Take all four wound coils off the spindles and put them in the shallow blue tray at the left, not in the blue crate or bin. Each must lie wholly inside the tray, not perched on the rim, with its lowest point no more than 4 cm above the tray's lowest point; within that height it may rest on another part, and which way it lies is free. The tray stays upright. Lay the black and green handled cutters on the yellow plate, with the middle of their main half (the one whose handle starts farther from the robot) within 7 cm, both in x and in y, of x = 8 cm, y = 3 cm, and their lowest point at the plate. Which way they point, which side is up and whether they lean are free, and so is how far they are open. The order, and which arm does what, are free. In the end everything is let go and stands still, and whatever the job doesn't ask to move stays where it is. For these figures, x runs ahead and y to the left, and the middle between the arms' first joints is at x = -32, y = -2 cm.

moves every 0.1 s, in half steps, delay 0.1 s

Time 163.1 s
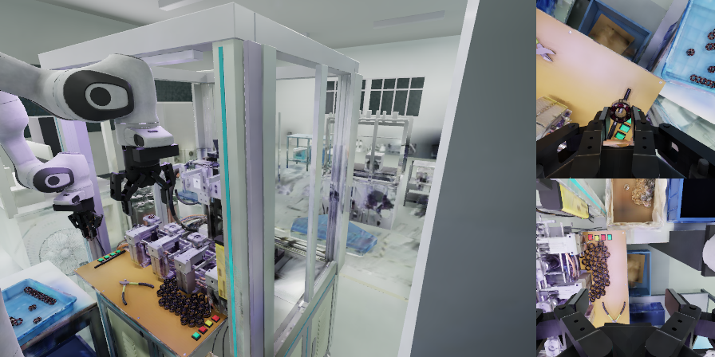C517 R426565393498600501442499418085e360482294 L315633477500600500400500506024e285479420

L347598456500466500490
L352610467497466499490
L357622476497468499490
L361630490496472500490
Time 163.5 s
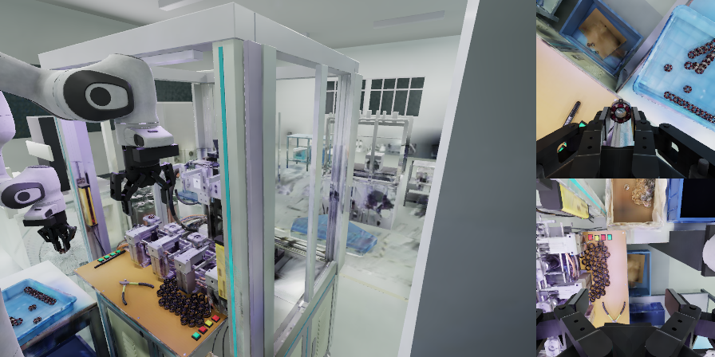C517 R426565393498600501442499418085e360482294 L291644471500600502401500488024e280482429

L361638501496476500490
L362644516497480499490
L360648532497480499490
L370660534499480498490
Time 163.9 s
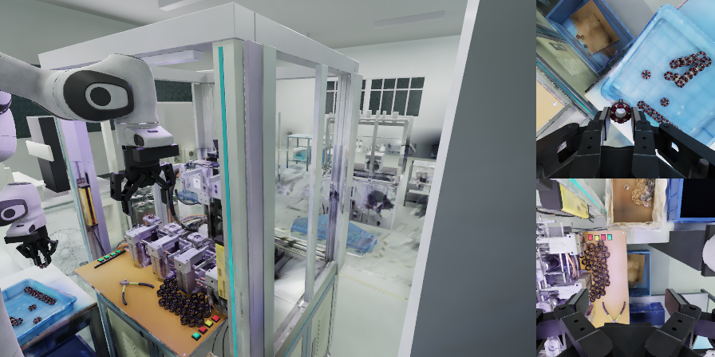C517 R426565393498600501442499418085e360482294 L269660470499600501404500472024e272496448

L382672535499480498490
L411688531499488498490
L432702525
L465708520
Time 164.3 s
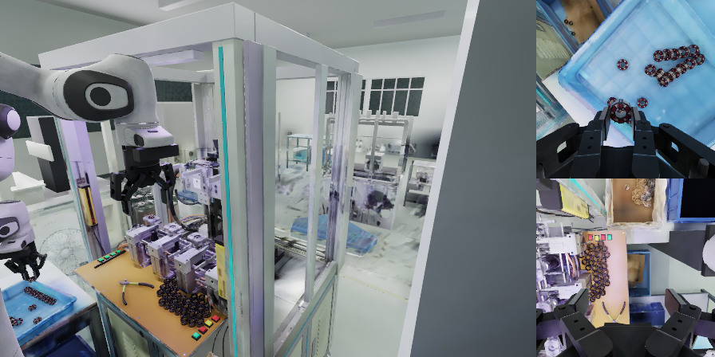C517 R426565393498600501442499418085e360482294 L250681473498600500408498461024e259517462

L488710517503506496490
L505684515503506496490
L513658514503504496490
L511616515
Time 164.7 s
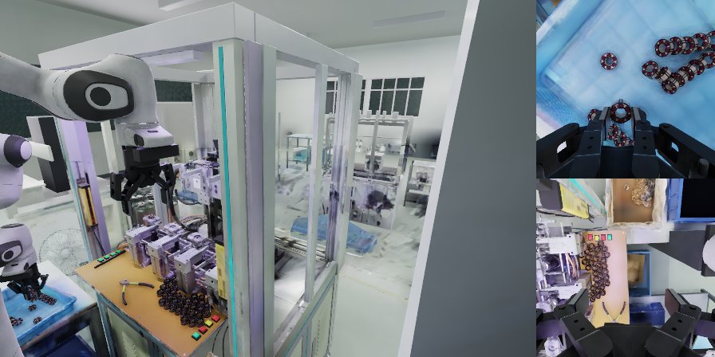C517 R426565393498600501442499418085e360482294 L245706473498600499408498462024e254542470

L508582518
L506548517
L505528515
L506516513
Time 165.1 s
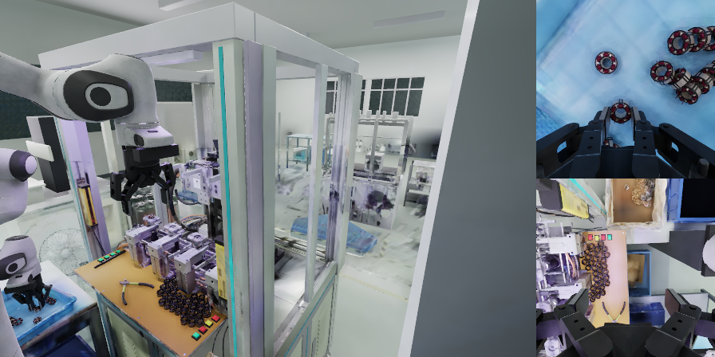C517 R426565393498600501442499418085e360482294 L246717474499600499407498464024e254554472

L507512510
L508512507
L508512507
L509512505
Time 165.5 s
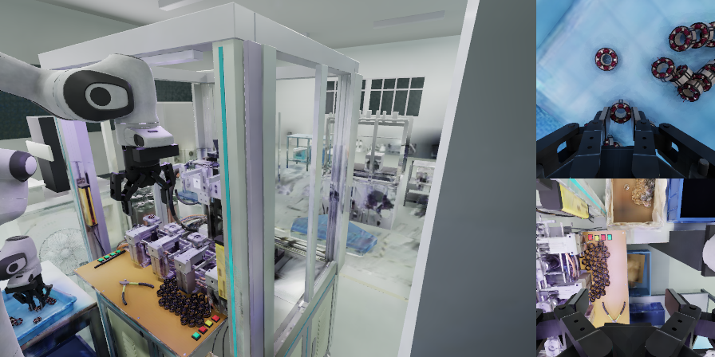C517 R426565393498600501442499418085e360482294 L246718475499600499407498463024e254555471

L506512504
L504510500
L502506499
hold
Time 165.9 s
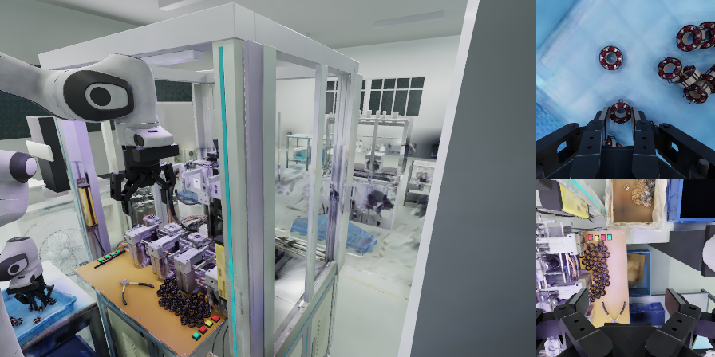C517 R426565393498600501442499418085e360482294 L247719475499600500408499461024e254556471

hold
hold
hold
hold
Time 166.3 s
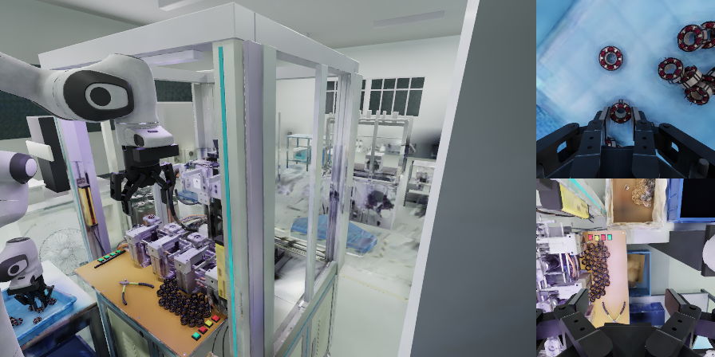C517 R426565393498600501442499418085e360482294 L247720475499600500408499461024e254557471

hold
hold
hold
hold
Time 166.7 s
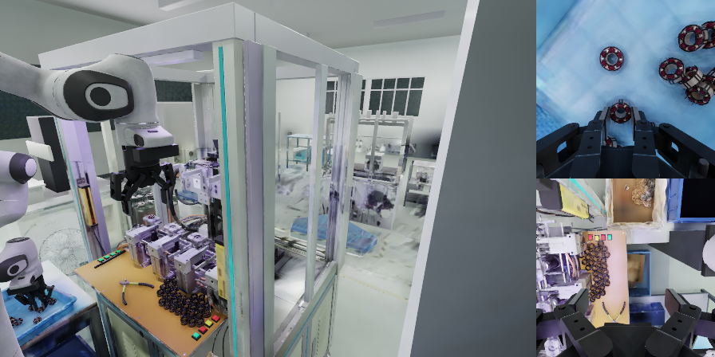C517 R426565393498600501442499418085e360482294 L247720475500600500408500462024e254557471

hold
L498496501500500500516
L498496501500500500516
L497496499500500500516
L497496499500500500508
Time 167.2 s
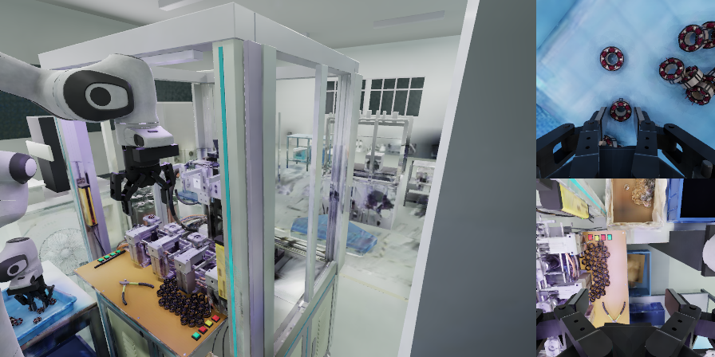C517 R426565393498600501442499418085e360482294 L247719475500600500408500462035e254557471

L497484499
L500470500
L499430498
L502394495
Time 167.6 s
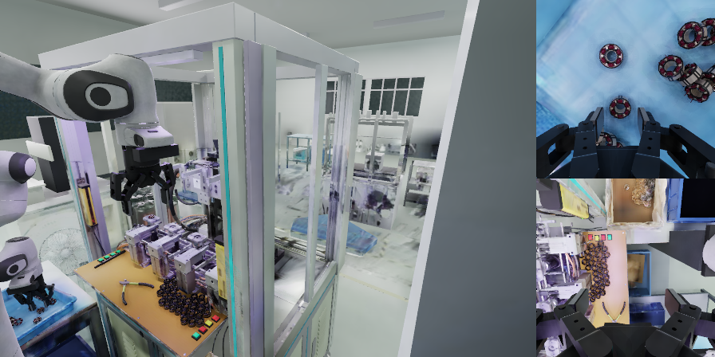C517 R426565393498600501442499418085e360482294 L246719476500600501408500462039e253555471

L510344489497506499500
L518308483497512499500
L545290473496516500509
L566284463494520501509
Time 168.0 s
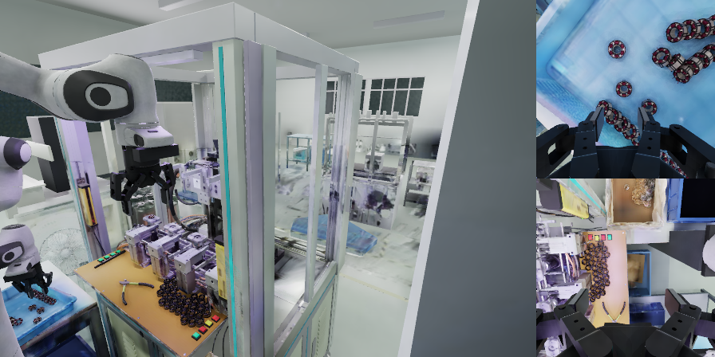C517 R426565393498600501442499418085e360482294 L247702478501600503407502464040e254539469

L601300451490522502508
L624316444491526504500
L643334442491526504500
L650348443494524505500
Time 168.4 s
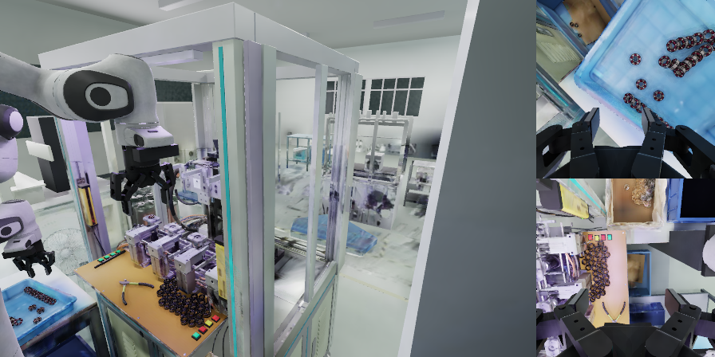C517 R426565393498600501442499418085e360482294 L260675476502600503404503474048e263512460

L652356456494520505500
L650360468495518504500
L652362485495522504500
L649364499497526504500
